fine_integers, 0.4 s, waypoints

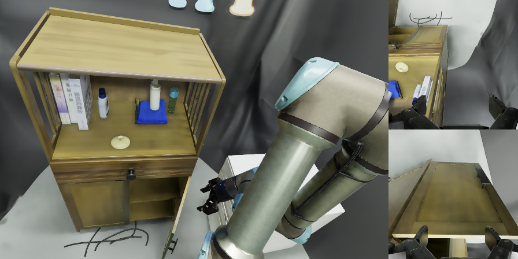R 395 -278 -110, 21 47 -86, -92 40 -1, 82. L 374 360 437, 51 -2 -86, 2 100 -1, 88. Camera -2 2 711, 67 -28 -68, -19 -96 20
39488,-27817,-11002,-14585,22223,3985,8157,37373,36048,43723,261,26024,-253,8759

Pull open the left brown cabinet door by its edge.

43839,-34557,3332,-8708,23999,2824,8718,37373,36049,43723,261,26024,-253,8760
